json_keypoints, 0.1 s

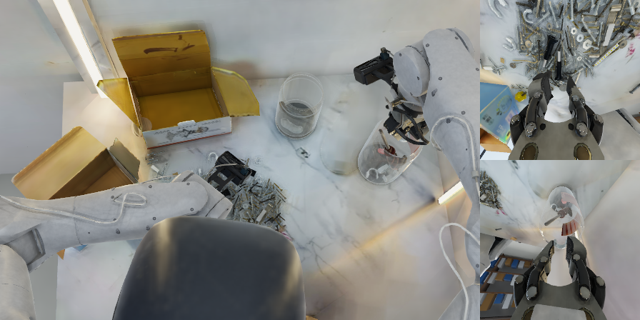R 523 -278 215, -8 -7 -99, 61 -79 0, 23. L 341 64 46, 14 -3 -99, -49 -87 -4, 27. Camera 89 -36 1273, 30 5 -95, 16 -99 0
{"right": {"points": [533.1, -269.8, 334.6, 510.1, -260.7, 215.3, 536.3, -294.6, 215.3]}, "left": {"points": [324.7, 67.7, 164.7, 329.8, 43.8, 44.9, 352.7, 84.2, 46.9]}}

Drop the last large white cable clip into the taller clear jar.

{"right": {"points": [533.3, -269.8, 336.7, 517.6, -270.1, 217.3, 529.9, -285.9, 217.4]}, "left": {"points": [326.4, 69.0, 165.4, 332.3, 46.0, 45.5, 355.1, 85.9, 47.8]}}
